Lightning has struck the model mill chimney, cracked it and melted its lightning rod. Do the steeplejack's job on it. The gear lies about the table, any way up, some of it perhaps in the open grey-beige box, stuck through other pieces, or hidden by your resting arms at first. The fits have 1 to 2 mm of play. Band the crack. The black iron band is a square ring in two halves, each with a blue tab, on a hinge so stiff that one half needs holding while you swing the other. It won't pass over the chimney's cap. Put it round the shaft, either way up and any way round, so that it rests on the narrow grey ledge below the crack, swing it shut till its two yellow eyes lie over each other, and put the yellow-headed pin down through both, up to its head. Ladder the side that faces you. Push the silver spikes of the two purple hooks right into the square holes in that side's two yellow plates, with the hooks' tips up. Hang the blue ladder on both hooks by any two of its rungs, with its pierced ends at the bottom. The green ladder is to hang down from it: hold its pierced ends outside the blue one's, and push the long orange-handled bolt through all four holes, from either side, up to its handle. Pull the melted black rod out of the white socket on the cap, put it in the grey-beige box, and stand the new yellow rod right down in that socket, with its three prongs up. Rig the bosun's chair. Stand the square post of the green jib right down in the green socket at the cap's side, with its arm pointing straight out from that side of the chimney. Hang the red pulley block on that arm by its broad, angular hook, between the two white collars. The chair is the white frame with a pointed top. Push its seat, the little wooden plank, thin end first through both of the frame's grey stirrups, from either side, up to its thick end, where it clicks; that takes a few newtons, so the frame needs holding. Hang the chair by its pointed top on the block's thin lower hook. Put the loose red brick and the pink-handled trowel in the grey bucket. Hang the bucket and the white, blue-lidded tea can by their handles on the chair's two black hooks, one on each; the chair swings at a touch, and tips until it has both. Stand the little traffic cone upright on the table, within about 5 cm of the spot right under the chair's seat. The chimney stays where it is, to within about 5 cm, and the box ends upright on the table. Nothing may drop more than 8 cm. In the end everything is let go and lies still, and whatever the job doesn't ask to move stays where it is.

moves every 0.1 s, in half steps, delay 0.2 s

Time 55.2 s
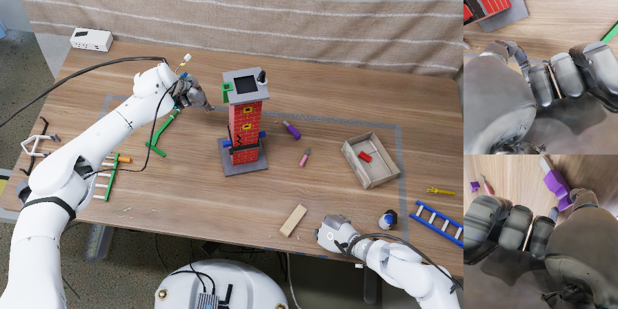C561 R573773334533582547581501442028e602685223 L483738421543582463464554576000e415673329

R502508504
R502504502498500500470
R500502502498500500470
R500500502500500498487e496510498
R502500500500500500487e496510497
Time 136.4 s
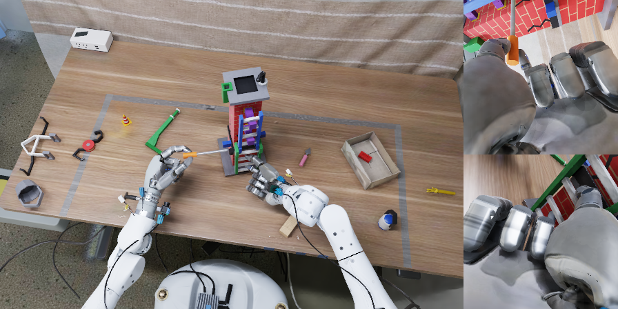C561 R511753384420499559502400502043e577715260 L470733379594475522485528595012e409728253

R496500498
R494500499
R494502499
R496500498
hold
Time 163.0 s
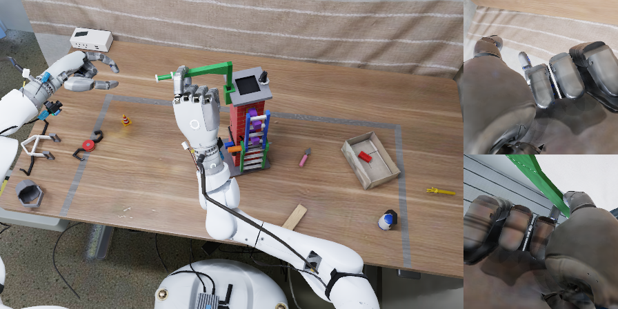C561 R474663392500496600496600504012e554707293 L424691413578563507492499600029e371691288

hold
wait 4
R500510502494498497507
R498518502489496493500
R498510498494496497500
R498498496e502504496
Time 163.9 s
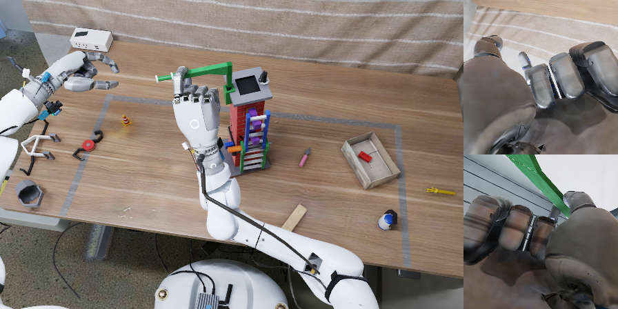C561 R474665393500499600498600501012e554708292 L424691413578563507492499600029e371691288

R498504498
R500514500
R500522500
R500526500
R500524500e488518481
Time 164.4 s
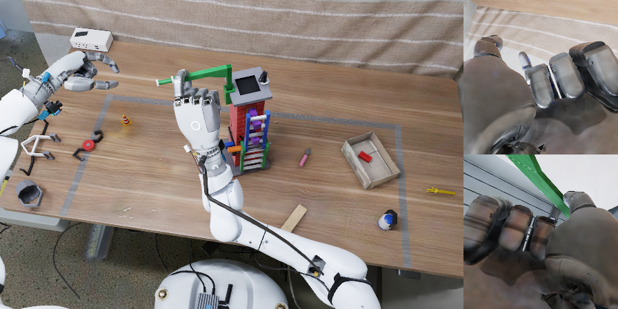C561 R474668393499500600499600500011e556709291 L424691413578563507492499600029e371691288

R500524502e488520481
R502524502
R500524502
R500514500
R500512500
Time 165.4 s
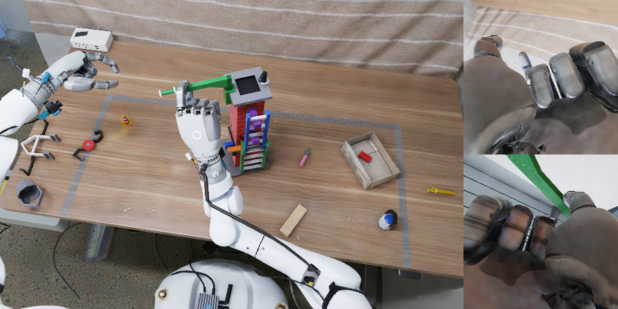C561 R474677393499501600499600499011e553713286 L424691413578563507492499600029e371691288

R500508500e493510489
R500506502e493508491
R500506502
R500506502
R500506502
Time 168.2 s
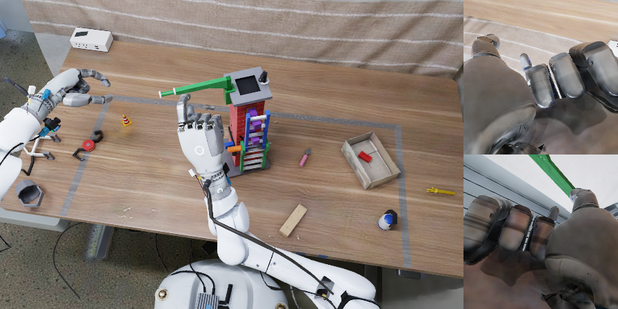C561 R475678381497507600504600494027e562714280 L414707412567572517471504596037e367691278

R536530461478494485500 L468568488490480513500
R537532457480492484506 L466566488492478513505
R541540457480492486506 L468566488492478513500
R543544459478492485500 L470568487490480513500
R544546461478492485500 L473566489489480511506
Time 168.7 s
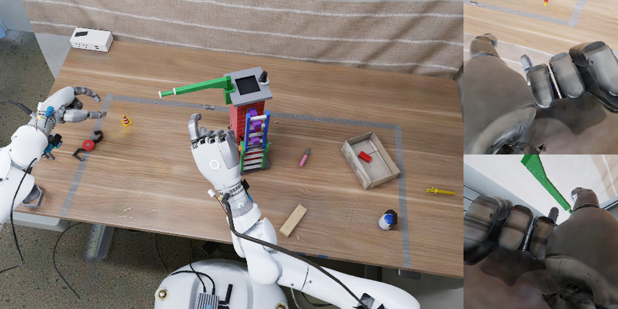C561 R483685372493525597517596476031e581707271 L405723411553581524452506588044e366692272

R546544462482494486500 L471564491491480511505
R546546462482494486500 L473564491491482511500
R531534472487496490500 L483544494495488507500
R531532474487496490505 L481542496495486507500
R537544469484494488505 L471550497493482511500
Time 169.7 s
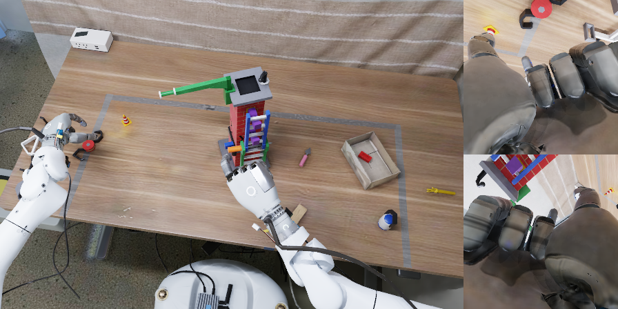C561 R502707356491555583540578452036e605681252 L389749408528592526426504567049e370698274

R534534480489498489500 L478544501493486507500
R532534482489496489500 L484534502495490505500
R537544475484494488500 L478530505497490506500
R549558468480492486500e494486418 L476536503497488506500
R547552468480492488500e493488422 L484528502497492504500
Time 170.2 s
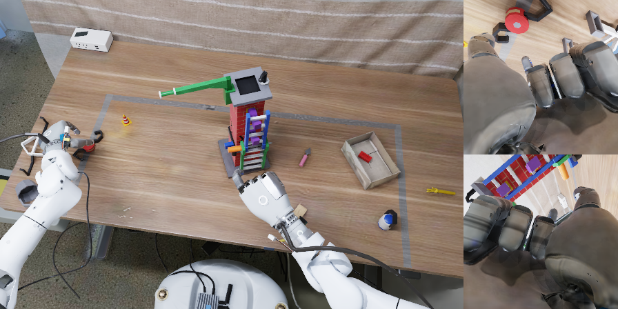C561 R510717350494565576548569446036e608671244 L380761409516596524417500556049e375701279

R558562465476492485506e493474426 L496512500
R570572459472492481506e492486418 L498502502
R580580458469492480500e490500417
R574570465474496481500e491510425
R579570470476498481500e491512441
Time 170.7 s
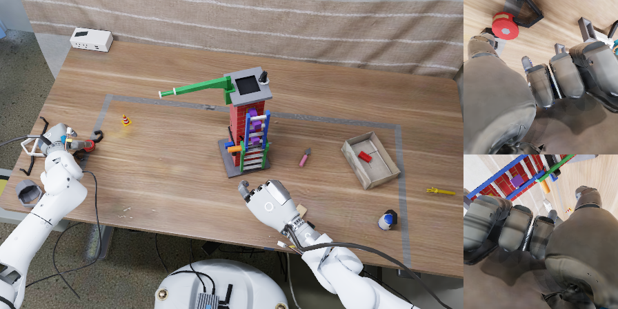C561 R515727345494573568557558442041e607671235 L378764409513596523415499553049e377703281

R566562478478498485500
R550558482480496486500
R533538492489498489500e495518493
R531540490486496488500e496522500
R533548492480494486500
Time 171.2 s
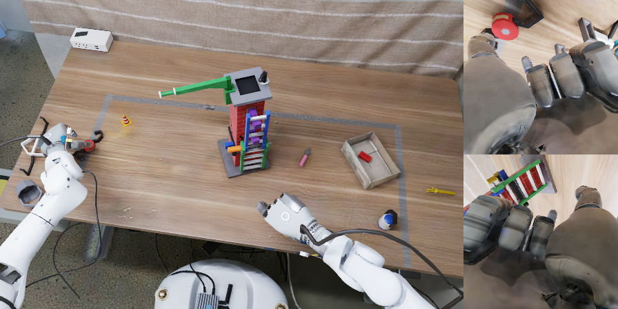C561 R528743338503585553566538436041e606672229 L378764409514596523415499553049e377703281

R540550495482494484500
R534546498484494484500e504500536
R524542497482494486500e500516532
R517530506487496490500
R515520510491496489500
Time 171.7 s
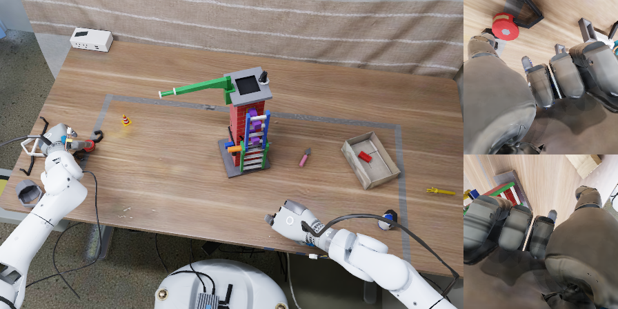C561 R535754335510592539573520435041e607673233 L378764409514596523415499553049e377703281

R513514507493498493500e493538509
R509510509495498495500e488552501
R505510511495498495500
R505508511495498495500
R505508509493498495500e485542512
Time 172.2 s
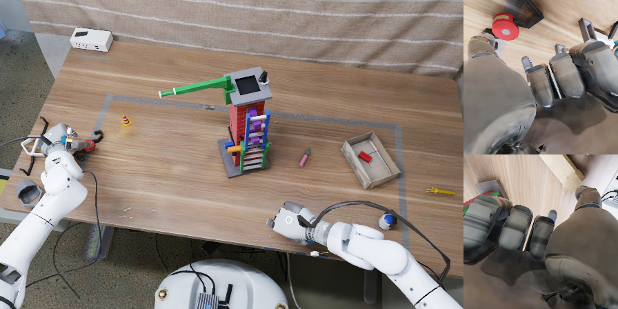C561 R537760334515594531576509436041e605680237 L378764409514596523415499553049e377703281

R505512507493498495500e483546512
R501508512496500497500
R505504511
R503500506
hold
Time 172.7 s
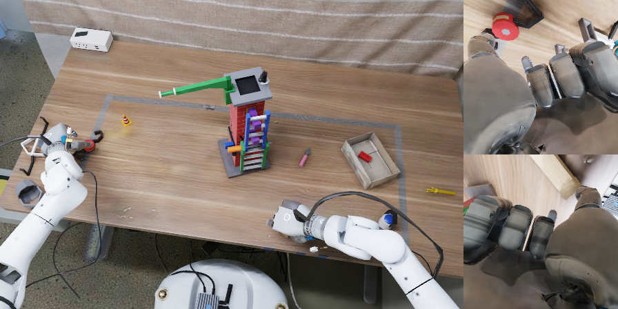C561 R538763335519595526578502437041e603687240 L378764409514596523415499553049e377703281

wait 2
L504518502
L506532503
L506536503500502498500
L502528504
L498520502
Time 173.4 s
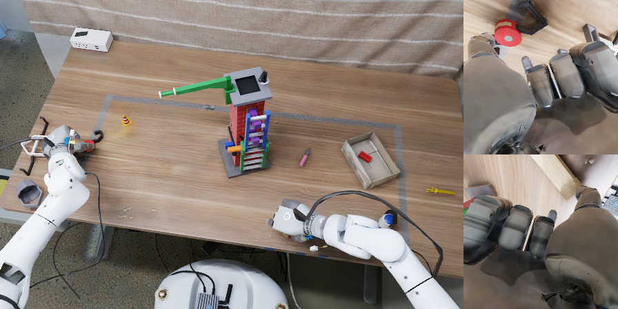C561 R538763335519595526578501437041e603687241 L380769410515596523416500554049e379705281

L500518502
L500514504
L500514502
L500514502
L498512502
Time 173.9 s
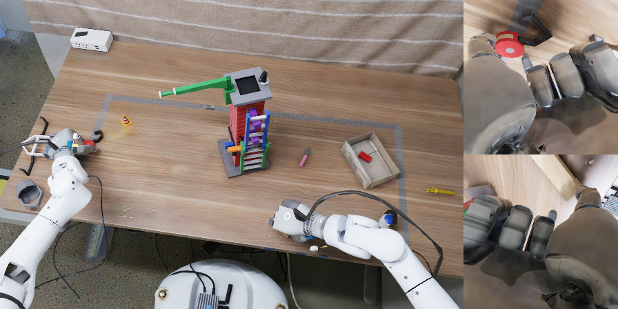C561 R538763335519595526578501437041e603687241 L380773410515596523416500554049e380706282

L498508502
L498502502500500500460
L500502500500500500460
L498502498500500500468
L500502498500500500468
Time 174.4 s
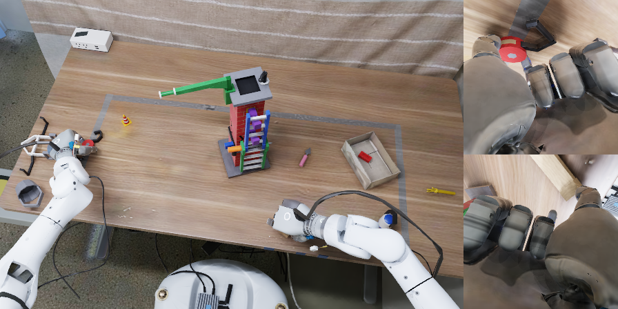C561 R538763335519595526578501437041e603687241 L380775411515596523416500554035e381707282

L498502498500500500468
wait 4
L500474498
L500450498502500498490
L506440499512506486490
L511452493519512476490
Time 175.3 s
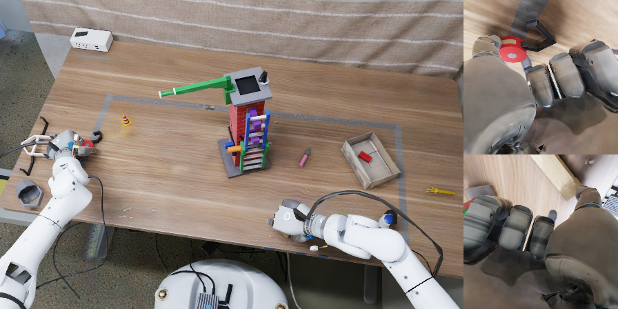C561 R538763335519595526578501437041e603687241 L380771410516596523416501554035e379706279

L517462476521512473490
L522460467523512473490
L533460460521512473490
L537464455519510476490
L528474468514506482490
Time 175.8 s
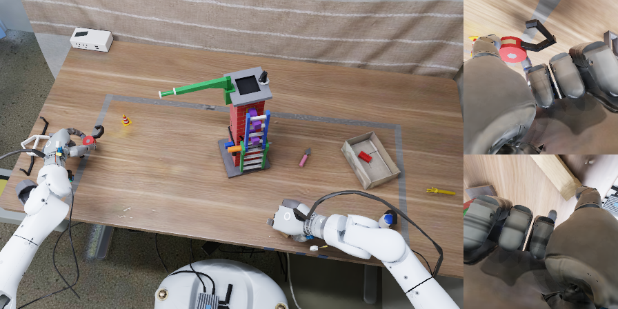C561 R538763335519595526578501437041e603687241 L387761405541584536424509564035e374706266

L530474468512506484490
L542466463516508482490
L544466462514508482490
L544470461512508482490
L548464462514508482490
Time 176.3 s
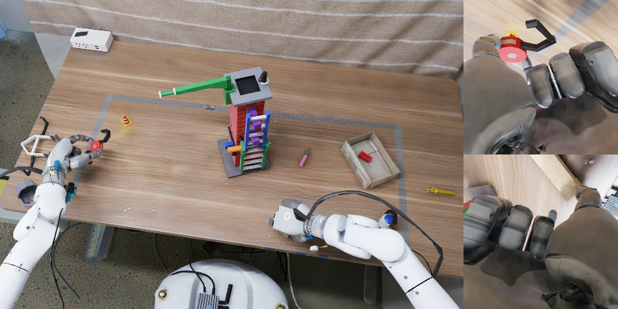C561 R538763335519595526578501437041e603687241 L396754397555572542430513570035e374707253

L550464460516508480490
L529478476509504489490
L529478476509504489490
L543464471512506484490
L554462463514508482490
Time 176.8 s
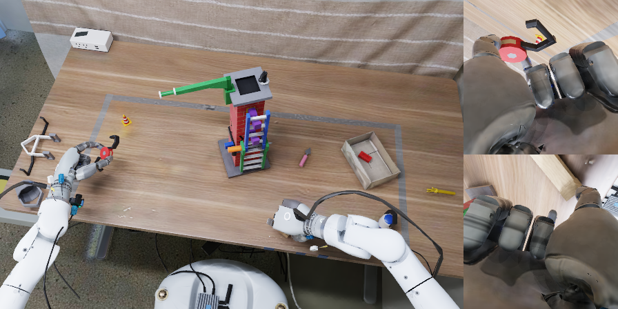C561 R538763335519595526578501437041e603687241 L406747388567559545436515576035e376708243

L534474478509504489490
L545466472510506485490
L568446460517510478490
L585436453521512473490
L585436455519512474490
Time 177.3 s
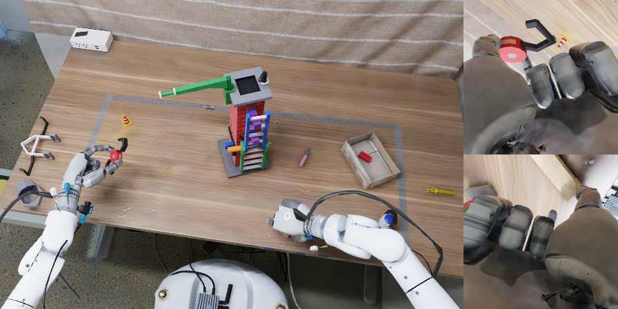C561 R538763335519595526578501437041e603687241 L418739380577544546443515581035e379710236

L586432463519512474490
L585426470521512473490
L584420480521512471490
L583414486521512471490
L578408499521512473490
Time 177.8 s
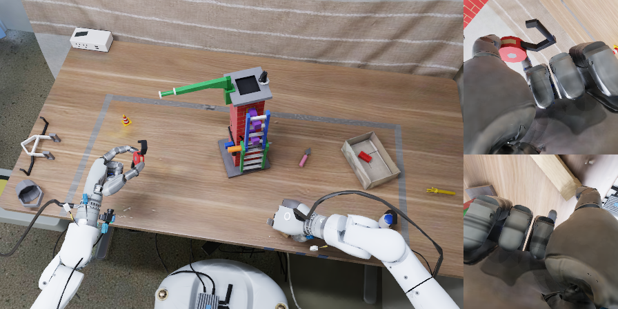C561 R538763335519595526578501437041e603687241 L439722371589517543455512588035e386714231

L575406507521514473490
L569400520523514473490
L564400531521512473490
L555400542521510473490
L550398548521512475490
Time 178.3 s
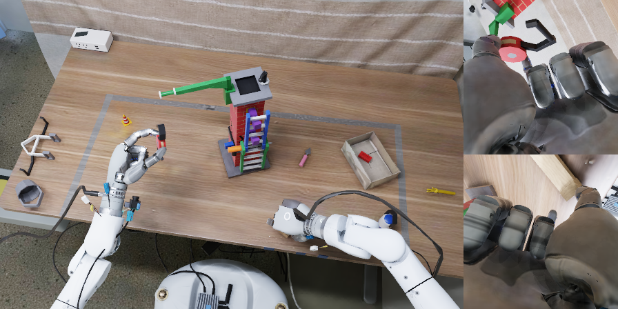C561 R538763335519595526578501437041e603687241 L456701372594489533467506594035e394721239

L530436533512508486490e520510562
L512470513505502495490
L504494502
L502496500
L502494500
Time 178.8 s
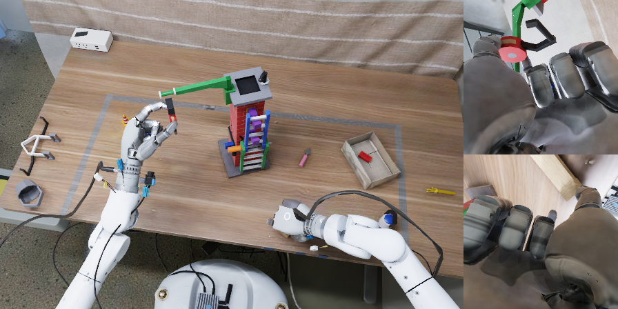C561 R538763335519595526578501437041e603687241 L464686379593474526473501596035e401725253

L502494500
L502496500
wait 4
L497500510
L495502523498500498490
L493502529
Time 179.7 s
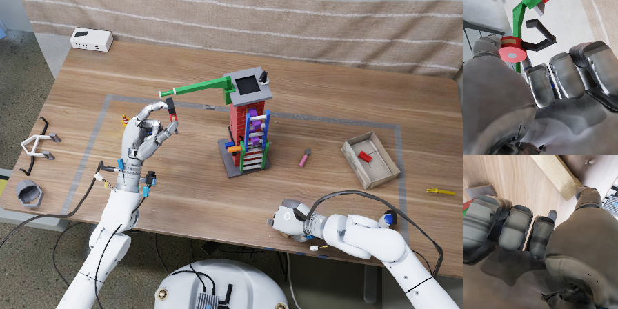C561 R538763335519595526578501437041e603687241 L464686380593473526473500596035e401725254

L494502531
L492502531
L492502531
L494500521
L494506515
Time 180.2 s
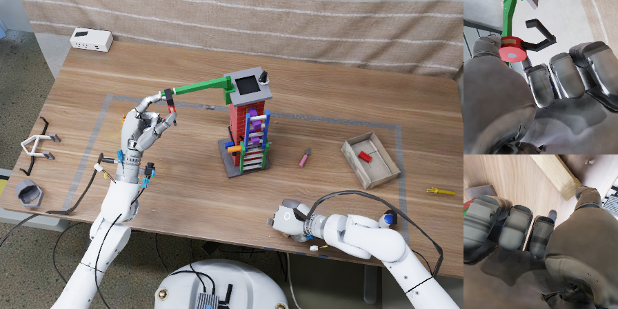C561 R538763335519595526578501437041e603687241 L463686386593473526473501596035e402726258

L493512513
L495512513
L499512506
L500514502
L500518500
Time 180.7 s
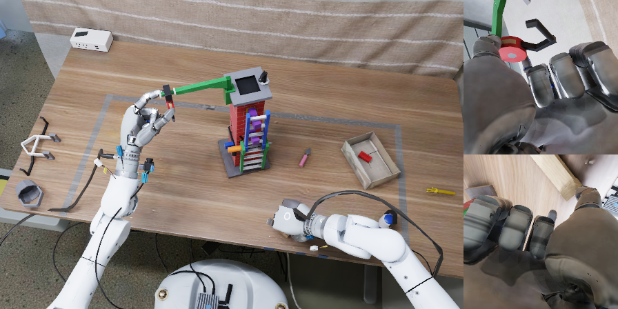C561 R538763335519595526578501437041e603687241 L461688390592473527473501596035e403726261

L500518500
L502512500
L502506502
hold
hold
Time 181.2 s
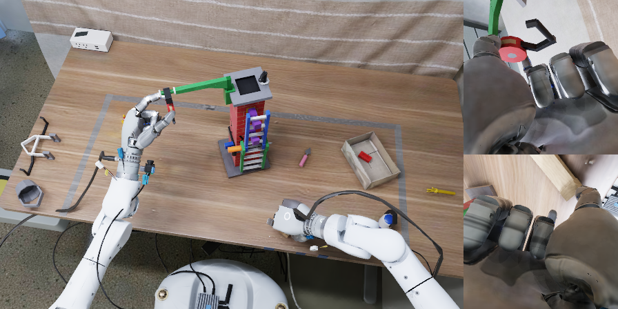C561 R538763335519595526578501437041e603687241 L461691390592473527473501596035e403726262

hold
hold
L500502500500500500520
L500502500500500500520
L500502500498500500516
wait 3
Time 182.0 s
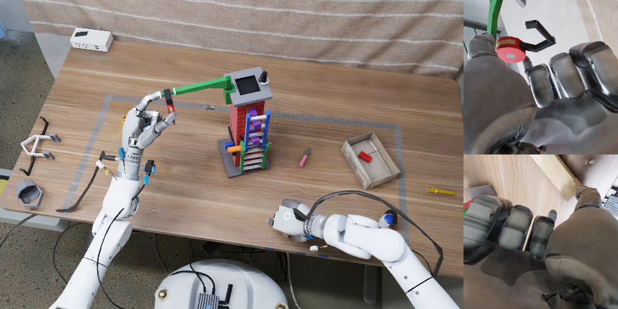C561 R538763335519595526578501437041e603687241 L462691390593473527473502596048e403726262

hold
L471492491
L442484485
L456488489
Re492516497 L467496492500500516500
Re492520497 L463500490497502529500
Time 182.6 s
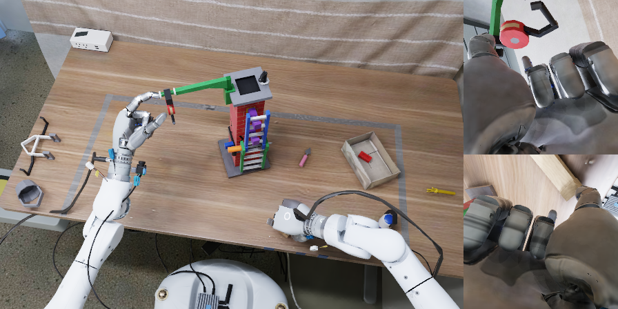C561 R538763335519595526578501437041e603687241 L455689388592473527473502596048e399724259

L449502496498502536506
L452510500499502540506
L446518504497502541507
L442522505497502541505
L437528510497502541506
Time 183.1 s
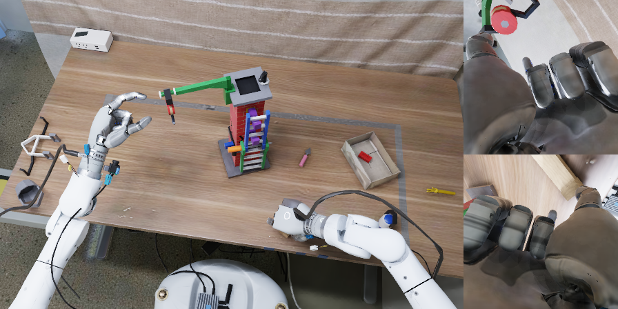C561 R538763336519595526578502437041e602689240 L444692387597503525476496597055e383715257

L433534512497502541500
Re494512499 L453522510497500525500
Re494514499 L453522508499500522500
L447534508497502529500
L445528513497500527500
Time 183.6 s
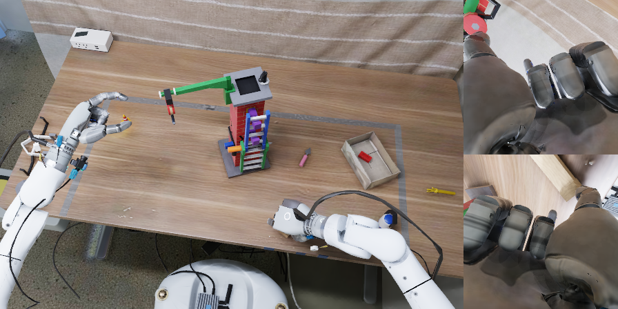C561 R538763335519595526578502437041e602690240 L431698389593531522480492598061e372705258

L447528512497500525506
L443534511497502529506
L441532513499502526500
L441528515499502526500
L439534515497502529500
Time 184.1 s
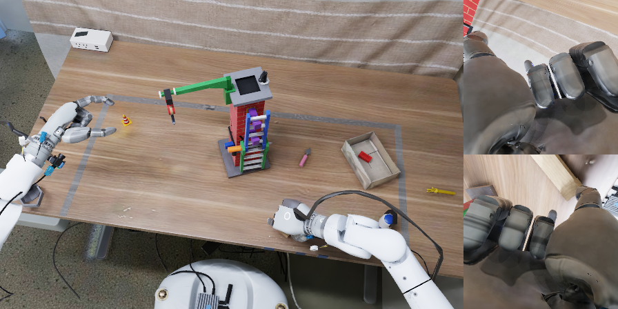C561 R538763336519595526578502437041e601691240 L417707392583552520483490598066e367698261

L439536515497500527500
L439536513499500526507
L441538513497502527507
L439538515497502527500
L463522511500502516500
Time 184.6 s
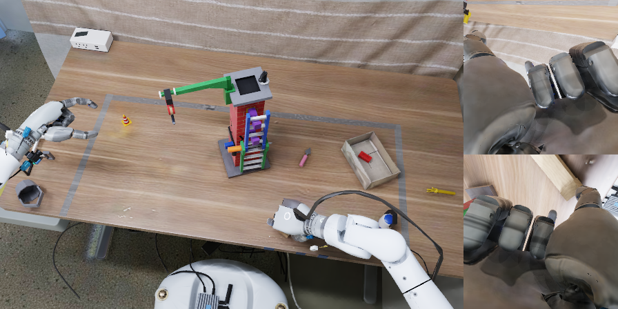C561 R538763335519595526578501437041e601691240 L402716395568571517487488598071e365692266

L463522511498502516500
L451534512497502523500
L440538517497500527500
L465522510500500516500
L465522510500502514506
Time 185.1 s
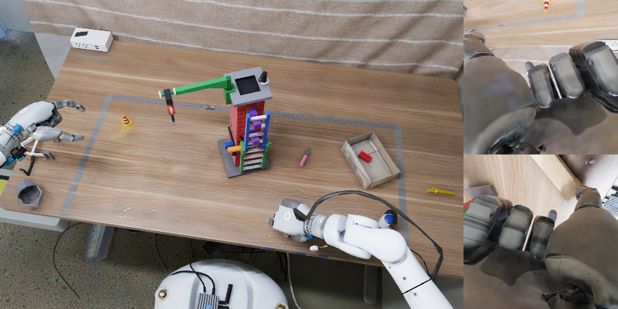C561 R538763335519595526578501437041e601691240 L391723397555582515490488599072e364689273

L451534512499502522506
L440538517497500527500
L442532517497502527505
L442534519497502527505
L446530519499502524500
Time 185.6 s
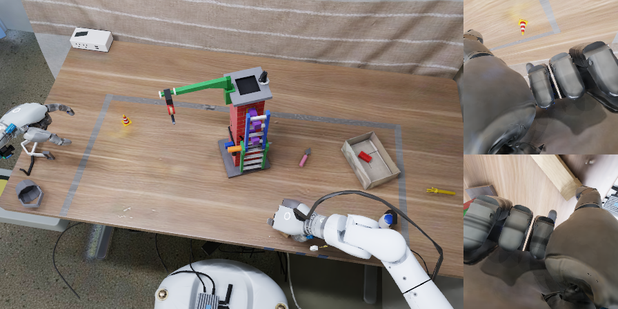C561 R538763335519595526578501437041e601691240 L378734400536593512495489599079e366686281

L448530518499502526500
L448534518497502529500
L456528517499502524500
L456528517499502524505
L450534518498502531505
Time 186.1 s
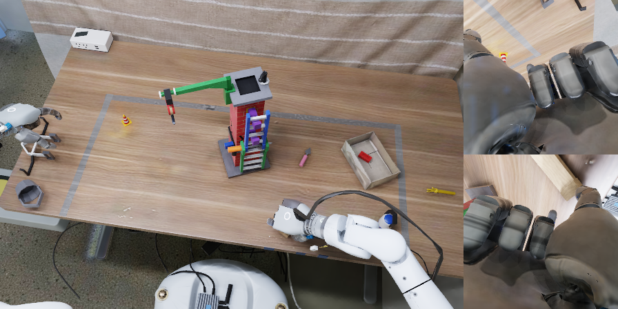C561 R538763335519595526578501437041e601691240 L364743403514599510499490600081e368682291

L463524514499502522500
L465524514499502524500
L459532513498502531500
L473522509497502523500
L479516509499504522500
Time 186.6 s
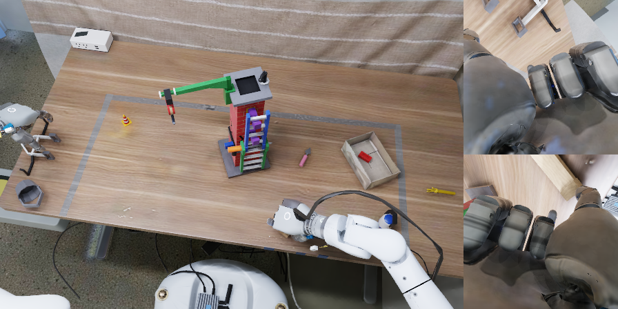C561 R538763335519595526578501437041e601691240 L351752406486599507503493600085e371678297

L475518509499504526500
L478522505497502525500
L488516501498502514500
L490514501498502514500
L488512501498502518500
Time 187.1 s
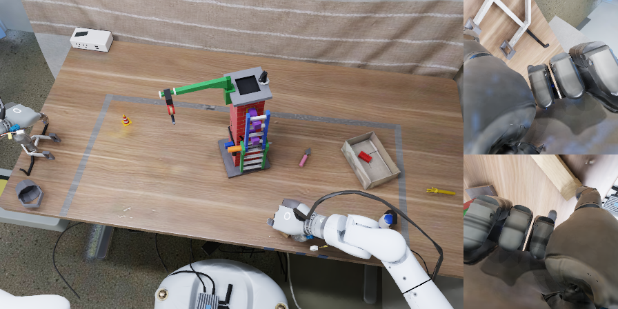C561 R538763335519595526578501437041e601691240 L346756408469595506506495600085e371679297

L490512501498502518500
L492514499498502516500
L494510499497502512500
L494510497496502521500
L490512497496502531500
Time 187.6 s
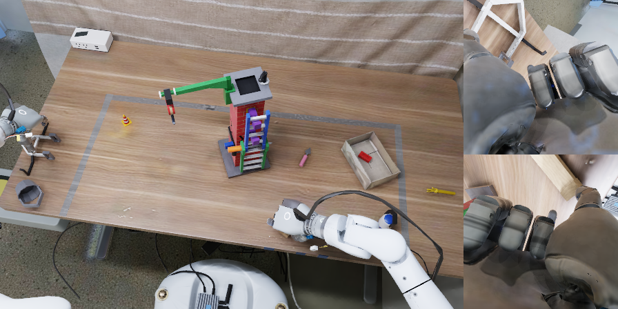C561 R538763335519595526578501437041e601691240 L343758409456590506508497600085e370680294

L500510498497504523500
L506508499499502508500
hold
hold
hold
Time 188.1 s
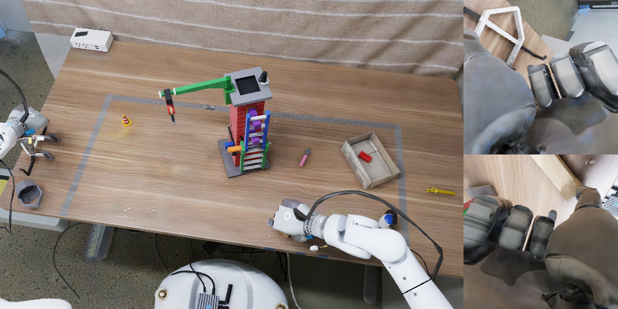C561 R538763335519595526578501437041e601691240 L342760409444583505509500600085e369682293

hold
R500518504 L494516501
R501532506 L490530501
R496534502 L494536501
R495524505498498502500 L496528502
R496512502 L500514502
